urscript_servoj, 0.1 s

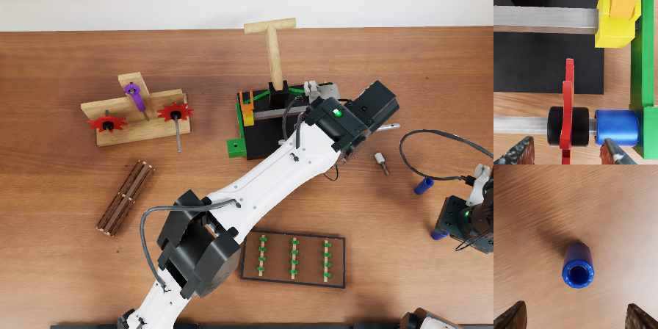R joints -26 74 48 -55 0 1, 207 -345 88, 13 -6 -99, -44 -90 0, 50. L joints -49 126 120 -67 -23 -54, 374 -80 156, 47 6 -88, 14 -99 1, 34. Camera 25 41 881, 37 2 -93, 0 -100 -2
servoj([-0.4528, 1.2991, 0.8291, -0.9634, -0.0036, 0.0105]) # right
rq_move(116) # right
servoj([-0.8545, 2.2021, 2.0939, -1.1728, -0.4073, -0.9465]) # left
rq_move(161) # left

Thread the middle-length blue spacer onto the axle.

servoj([-0.4539, 1.3044, 0.8177, -0.9495, -0.0046, 0.0092]) # right
rq_move(115) # right
servoj([-0.8574, 2.2041, 2.0994, -1.1879, -0.4052, -0.9516]) # left
rq_move(159) # left
